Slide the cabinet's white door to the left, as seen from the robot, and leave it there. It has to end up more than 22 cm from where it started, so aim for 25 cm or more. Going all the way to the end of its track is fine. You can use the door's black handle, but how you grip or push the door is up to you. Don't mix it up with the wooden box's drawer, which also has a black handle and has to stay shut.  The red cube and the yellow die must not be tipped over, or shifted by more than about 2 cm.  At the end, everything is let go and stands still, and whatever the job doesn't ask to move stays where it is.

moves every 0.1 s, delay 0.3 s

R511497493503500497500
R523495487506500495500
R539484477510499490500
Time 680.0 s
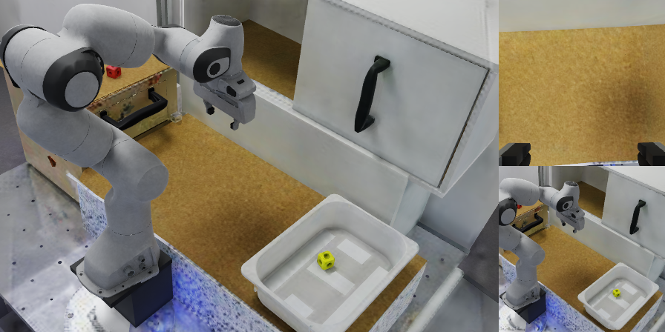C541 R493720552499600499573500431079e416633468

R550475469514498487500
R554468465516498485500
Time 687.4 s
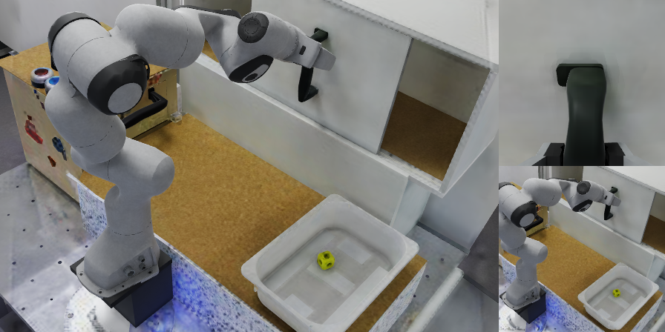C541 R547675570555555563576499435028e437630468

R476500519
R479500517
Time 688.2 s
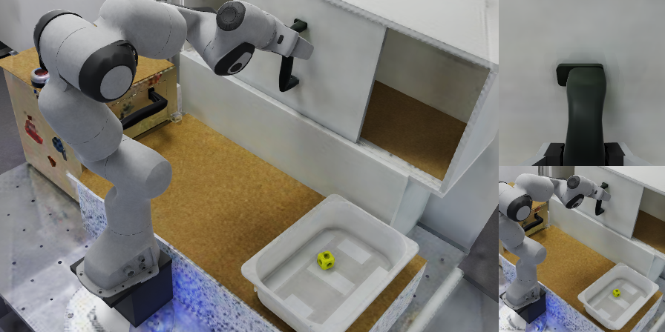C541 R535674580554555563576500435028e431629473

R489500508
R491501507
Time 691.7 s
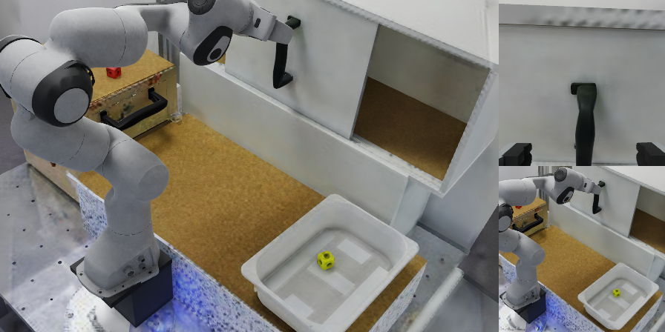C541 R521661573556553564576498435077e413637462

R499504492
R499504492
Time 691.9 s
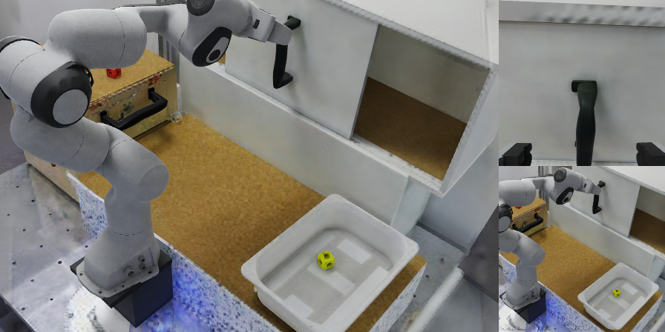C541 R520662572555553564576498435077e413637461

R499504492499501502500
R499504492499501503500
R499504492
R498503493
R498502493
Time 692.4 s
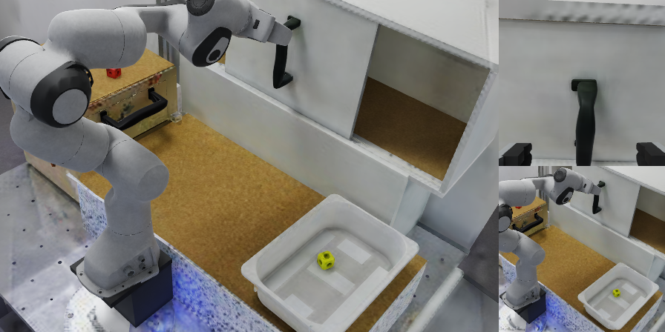C541 R520662572555554564576498435077e412637461

R498502493
R498502493
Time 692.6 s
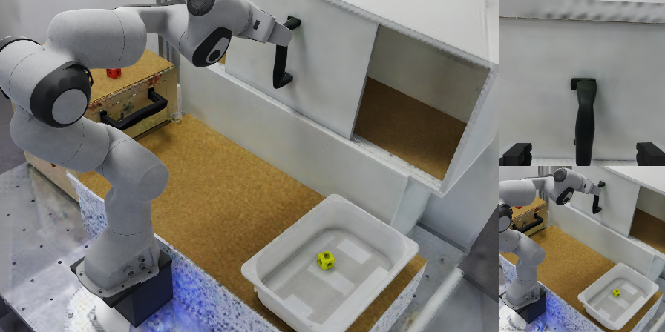C541 R521662572555554563576498435077e412637462

R498502493
R499501494
R499501495
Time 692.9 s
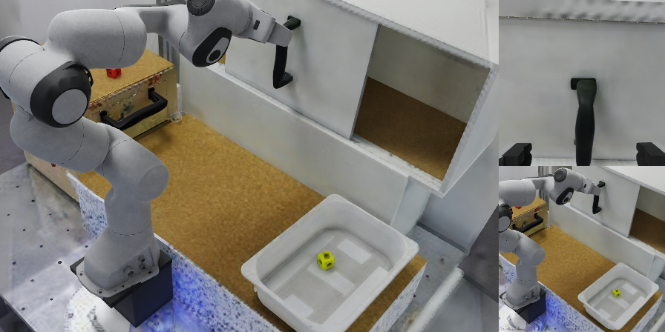C541 R520662572555554563576498435077e412637461

R499501497
R500501498
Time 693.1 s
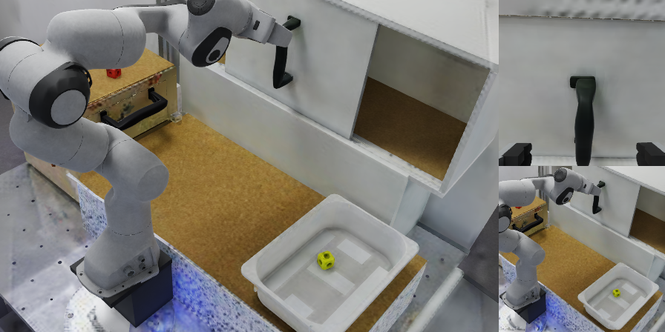C541 R520662571555555563576499435077e412637461

hold
hold
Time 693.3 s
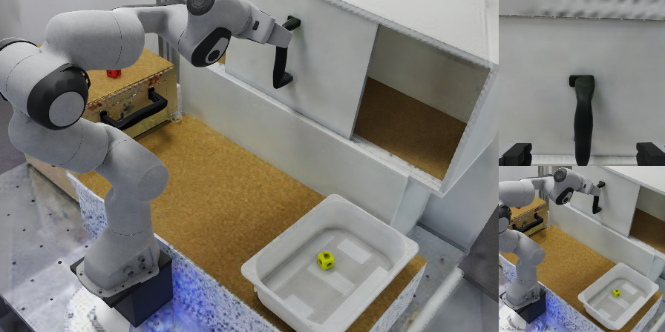C541 R520662571555555563576499435077e411638461

hold
hold
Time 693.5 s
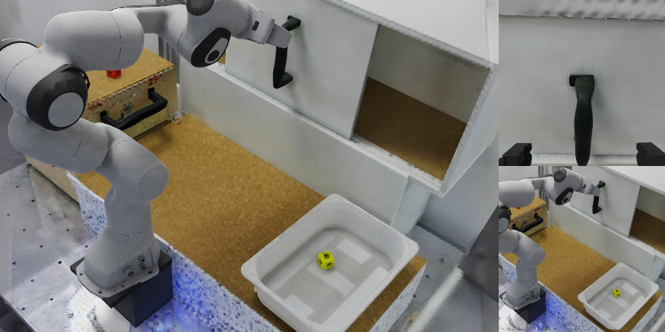C541 R520662570555555563576499435077e411638461

hold
hold
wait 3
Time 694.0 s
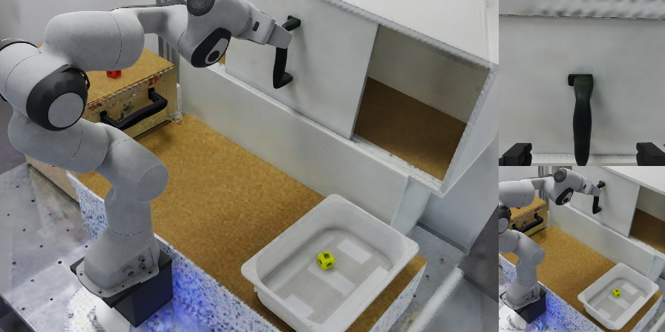C541 R520663570555555563576499435077e411638460

hold
hold
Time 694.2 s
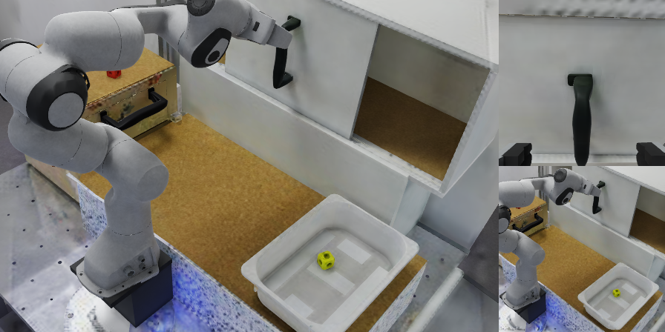C541 R520663570555555563576499435077e411638460

hold
hold
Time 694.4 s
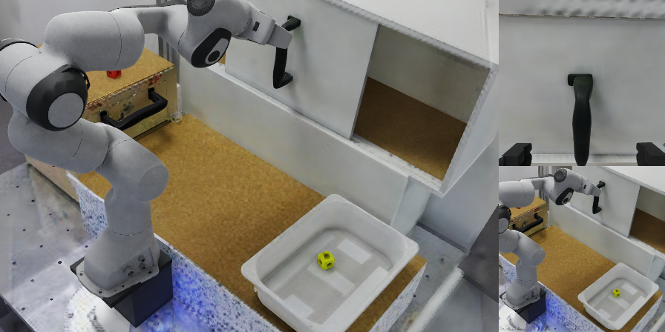C541 R520663570555555563576499435077e411638460

hold
hold
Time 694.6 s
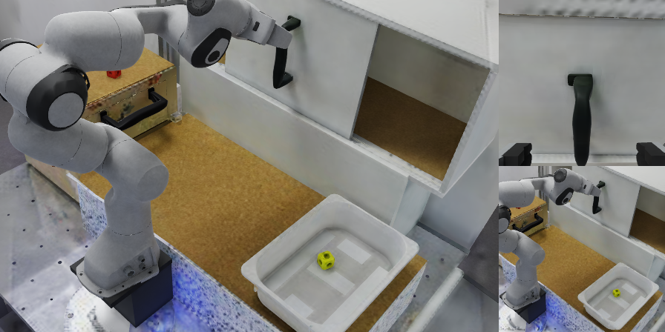C541 R520663570555555563576499435077e411638460

hold
hold
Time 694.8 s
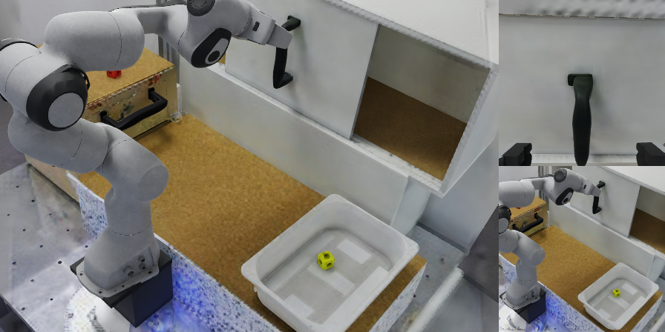C541 R520663570555555563576499435077e411638460

hold
hold
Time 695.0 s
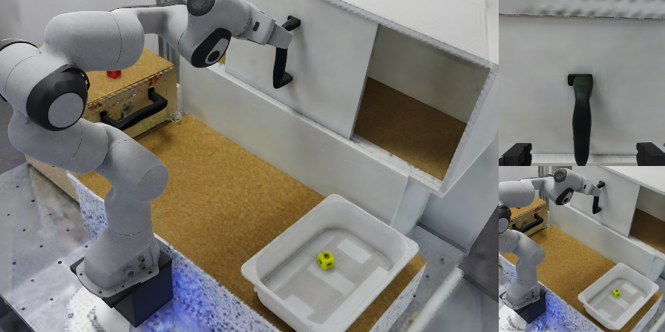C541 R520663570555555563576499435077e411638460

done
